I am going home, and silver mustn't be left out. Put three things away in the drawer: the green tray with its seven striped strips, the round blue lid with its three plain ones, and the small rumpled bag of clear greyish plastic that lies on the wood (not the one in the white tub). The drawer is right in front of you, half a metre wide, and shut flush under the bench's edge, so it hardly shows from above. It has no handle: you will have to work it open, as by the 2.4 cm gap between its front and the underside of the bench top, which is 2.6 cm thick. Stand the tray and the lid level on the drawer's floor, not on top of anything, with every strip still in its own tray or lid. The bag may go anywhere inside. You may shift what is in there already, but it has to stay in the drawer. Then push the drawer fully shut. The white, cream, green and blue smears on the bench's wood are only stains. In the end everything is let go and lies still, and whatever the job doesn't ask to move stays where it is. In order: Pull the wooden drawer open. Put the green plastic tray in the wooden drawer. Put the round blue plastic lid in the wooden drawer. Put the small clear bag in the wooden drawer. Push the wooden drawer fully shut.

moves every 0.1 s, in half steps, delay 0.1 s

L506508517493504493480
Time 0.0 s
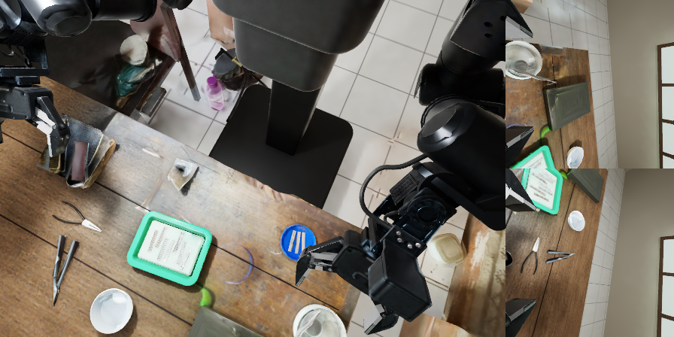C573 R401623292488559420401501516107e455616391 L524623233455558432417500555107e589616327

L513518536484508486480
L519536568478516476484
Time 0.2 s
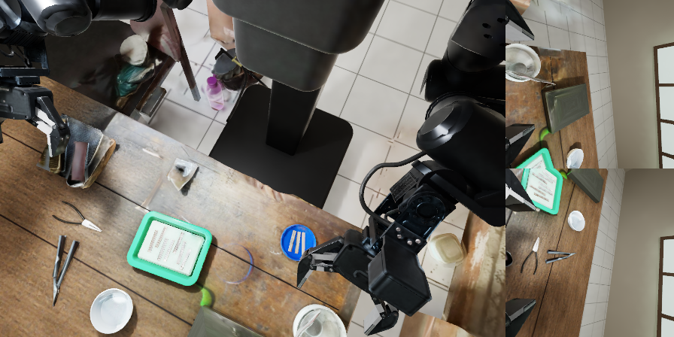C573 R401623292488559420401501516107e455616391 L526623234456556430417505556097e594614330

L524550588475522468495e657374548
L526560609475526464500e647354524
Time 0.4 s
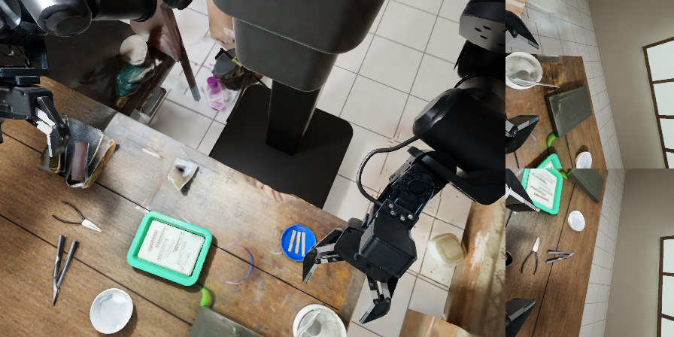C573 R401623292488559420401501516107e455616391 L528624239457551426421518558087e607604335

L529566614474526462500
L530570620474526462500
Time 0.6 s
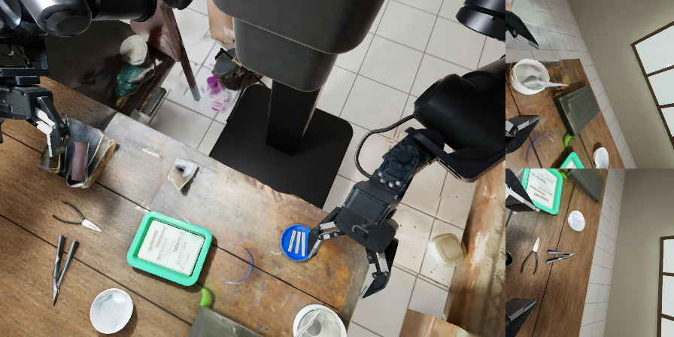C573 R401623292488559420401501516107e455616391 L531628247458547422429536560087e621591336

L531568617474524462500
L530564616472524463500
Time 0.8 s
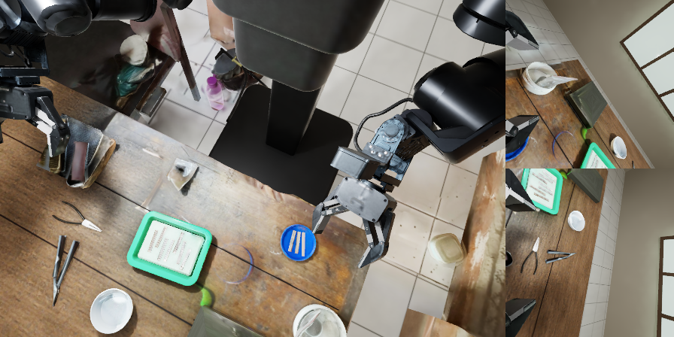C573 R401623292488559420401501516107e455616391 L534633257458543420439553560087e629580335

L529560611471524464500
L529568607471524461500
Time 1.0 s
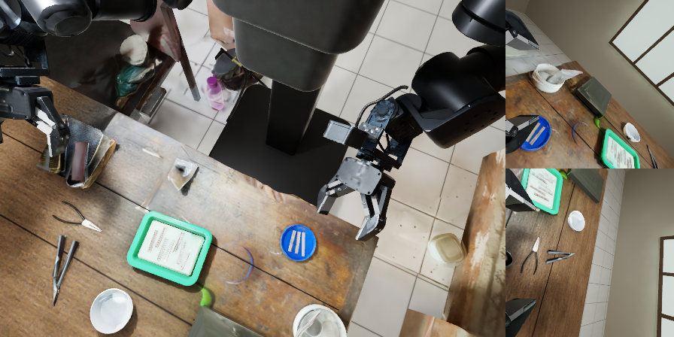C573 R401623292488559420401501516107e455616391 L538638267457538418452567556087e632576333

L527576601471524461500
L522594585470520462500
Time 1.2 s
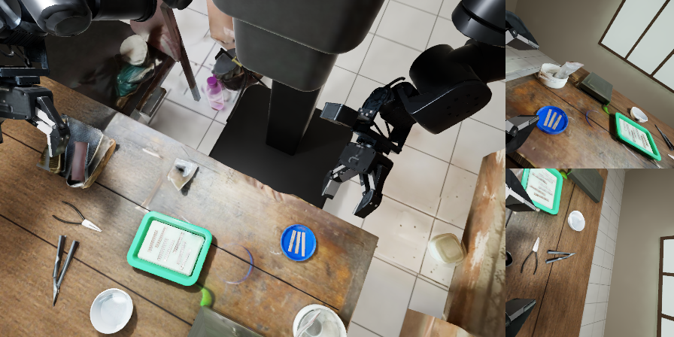C573 R401623292488559420401501516107e455616391 L541645277456534417467580551087e632575333

L519610573470518462500
L510624550473514465500
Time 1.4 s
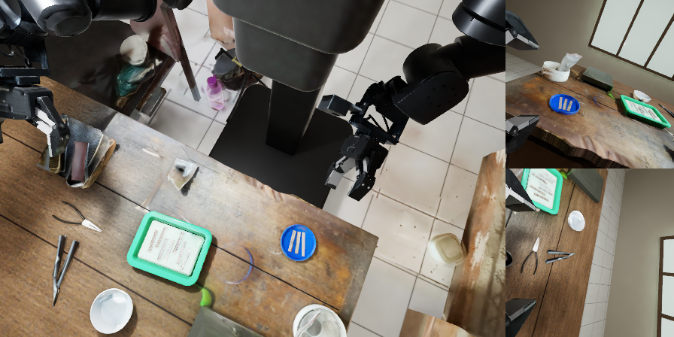C573 R401623292488559420401501516107e455616391 L543654285454530417481589542087e629579335

L503632531477510467500
L496632509480506472500
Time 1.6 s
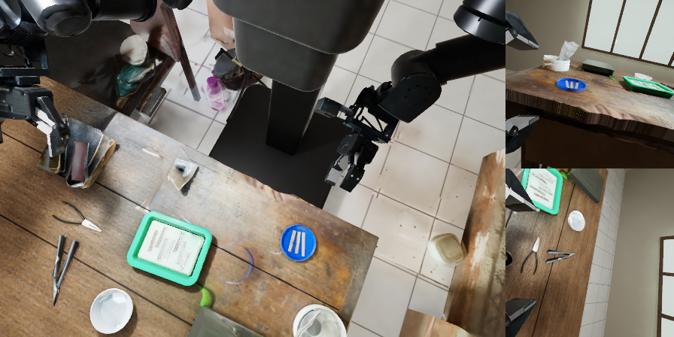C573 R401623292488559420401501516107e455616391 L545670290454528416498594533087e622589339

L492630503482504476500
L486606485487502482500
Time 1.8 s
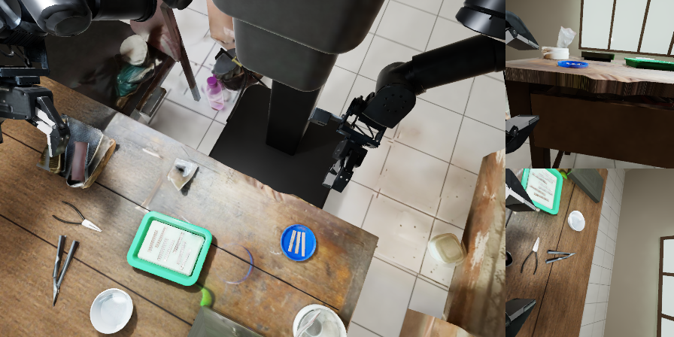C573 R401623292488559420401501516107e455616391 L545680291455527415505596528087e616595341

L481586477491502489500
L482552471495502496500
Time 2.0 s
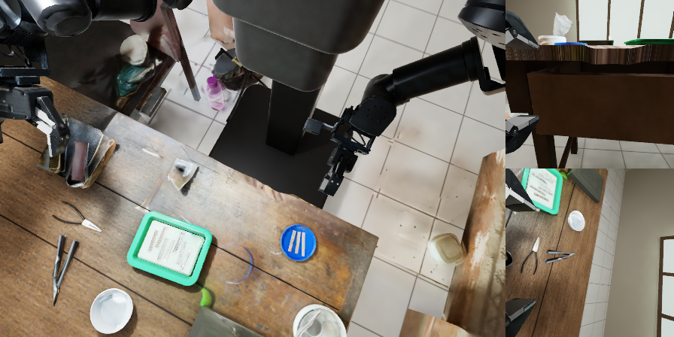C573 R401623292488559420401501516107e455616391 L544690290456527414510596524087e609602341

L484534475
L489516486
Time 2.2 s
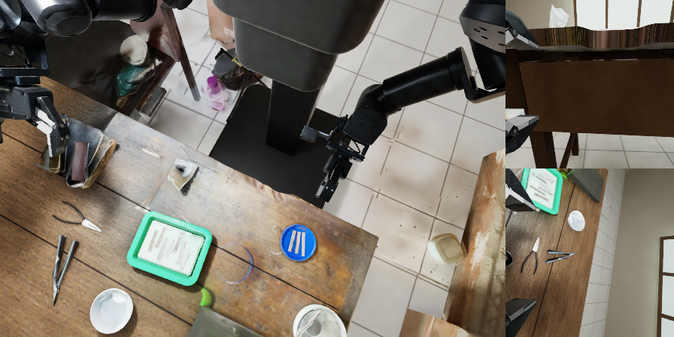C573 R401623292488559420401501516107e455616391 L543695287456526414512597523087e605606339

L492506495
hold
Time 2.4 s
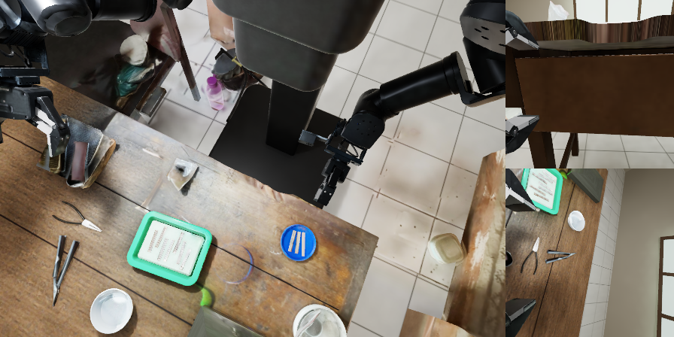C573 R401623292488559420401501516107e455616391 L542696286456526414512597523087e603607338

hold
hold
hold
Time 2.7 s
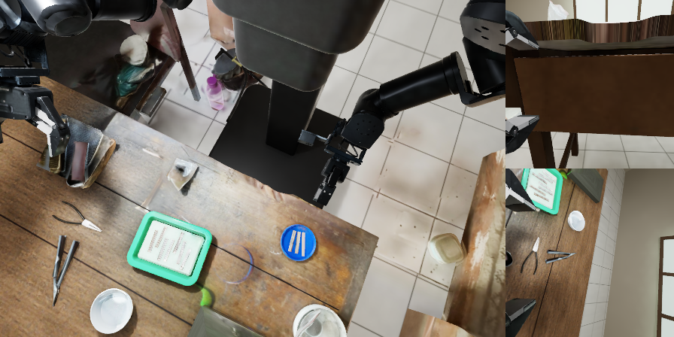C573 R401623292488559420401501516107e455616391 L542696286456526414512597523087e603607338

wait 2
L492500484
L483500468
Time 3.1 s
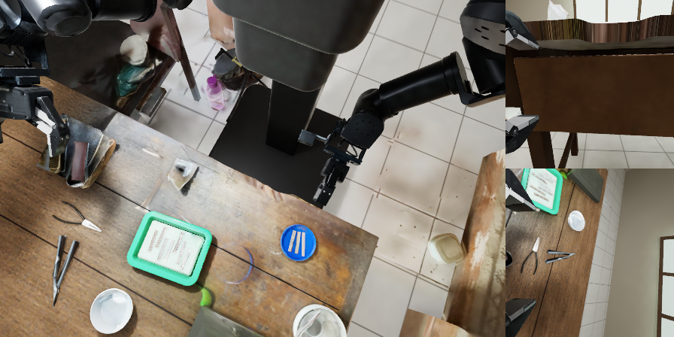C573 R401623292488559420401501516107e455616391 L541696286456526414512597523087e603607338

L480498461
L481500462
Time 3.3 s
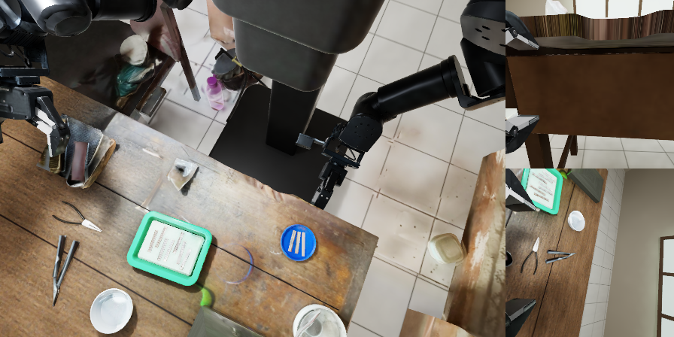C573 R401623292488559420401501516107e455616391 L540697283456527414512596524087e602608337

L488506472
L490510480
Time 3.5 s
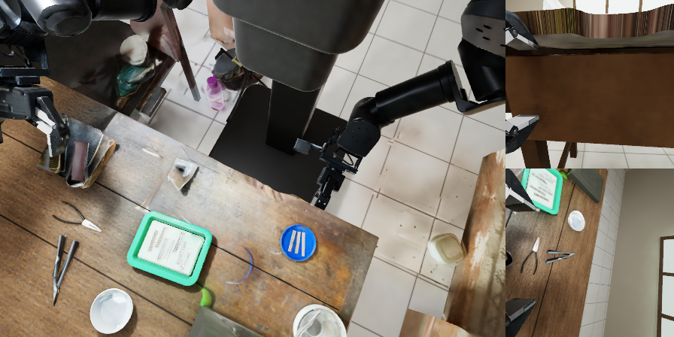C573 R401623292488559420401501516107e455616391 L538697279456526414512597524087e602609336

L496516490
L499520498
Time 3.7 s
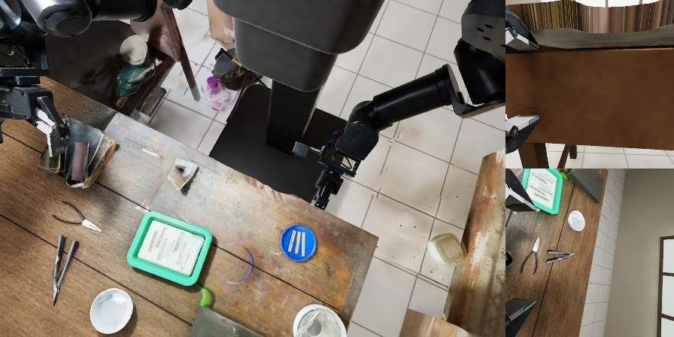C573 R401623292488559420401501516107e455616391 L537698278456526414512597523087e600610335

L503518505
L507518512
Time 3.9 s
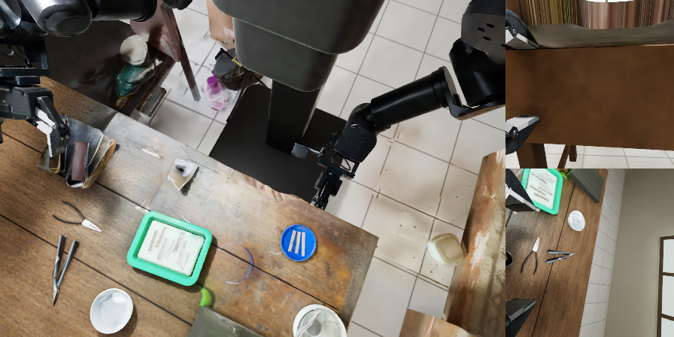C573 R401623292488559420401501516107e455616391 L537699277455524414511597521089e599611334

L513516525
L519516535
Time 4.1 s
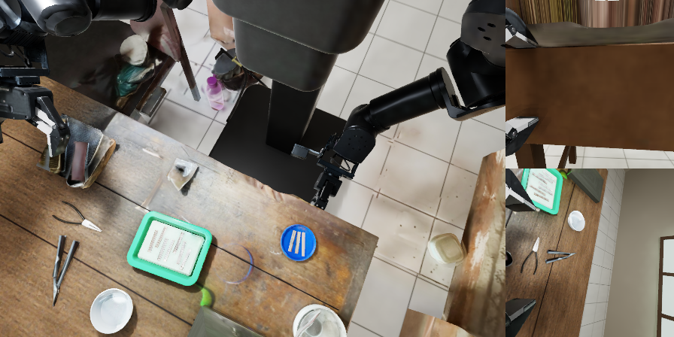C573 R401623292488559420401501516107e455616391 L537699277455523413510597520090e598611334

L527516551505500497500
L532516563507500496507
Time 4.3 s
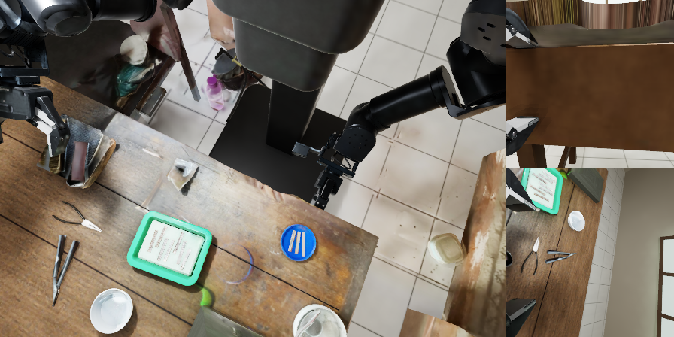C573 R401623292488559420401501516107e455616391 L538699279455522413510598520090e598611335

L539516574510504494500
L545516583514508492500
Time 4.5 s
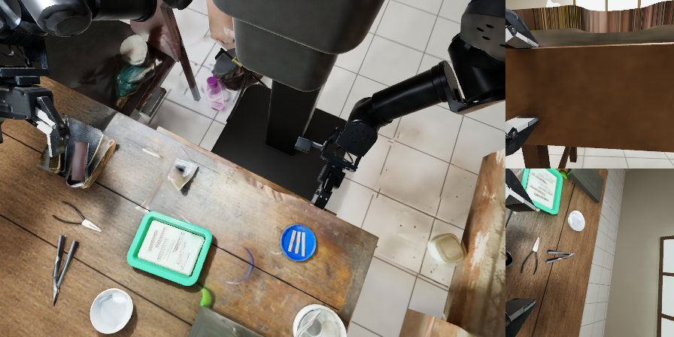C573 R401623292488559420401501516107e455616391 L540699284455522413510598520090e599610337

L551516598517512489500
L554516605518514487500
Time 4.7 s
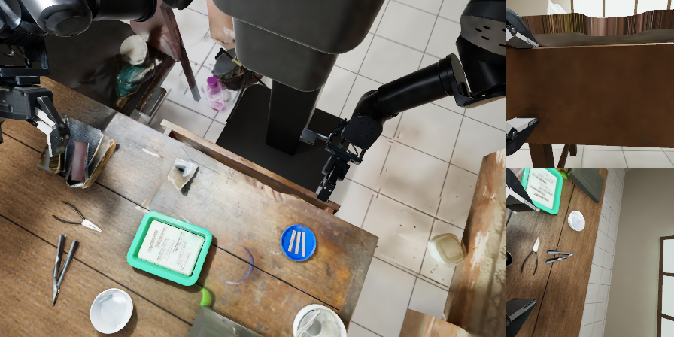C573 R401623292488559420401501516107e455616391 L543699290453525415512597522090e602607339

L558514612519514486500
L560514616520514487500
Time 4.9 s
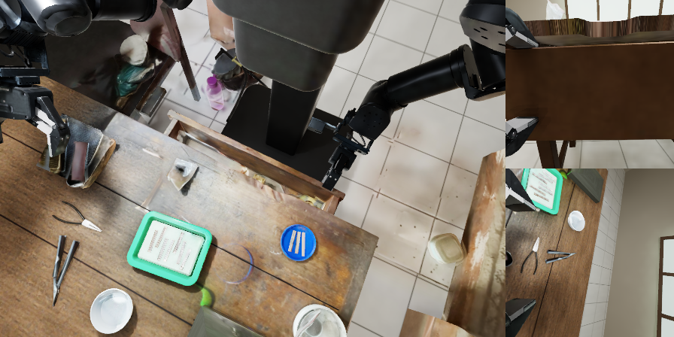C573 R401623292488559420401501516107e455616391 L548699298450529418517596524091e606604340

L561512617520516487500
L562512615519516486500
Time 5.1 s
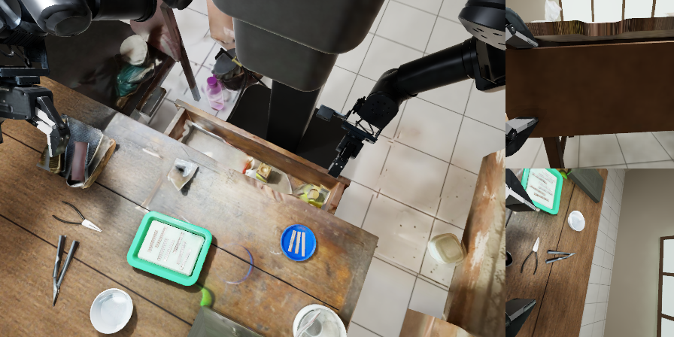C573 R401623292488559420401501516107e455616391 L553699308447535422521594528091e609601342

L562512615519516486500
L562512615518516487500
